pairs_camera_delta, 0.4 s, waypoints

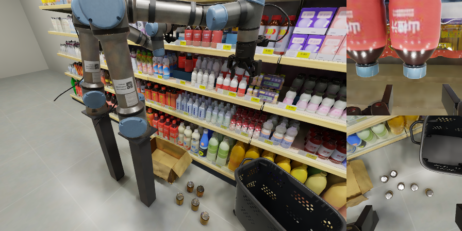R 312 -161 709, 13 78 61, 57 45 -69, 88. L 77 -630 1047, 66 -46 59, -75 -36 56, 55. Camera 1298, 0 -84 -54

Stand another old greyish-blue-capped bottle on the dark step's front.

R: grip=-1 | L: position x=+40 y=-22 z=+41 rotation rx=-0.1 ry=-0.1 rz=-0.1 grip=-1
